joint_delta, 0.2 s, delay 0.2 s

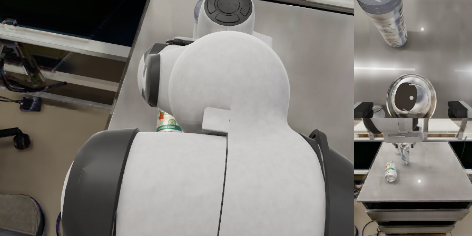R joints 1 29 1 -117 -3 160 50, 644 28 138, 24 0 -97, 0 -100 0, 78. Camera 132 18 907, 45 9 -89, 19 -98 0

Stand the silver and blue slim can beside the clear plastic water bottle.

R498540500530499516496500
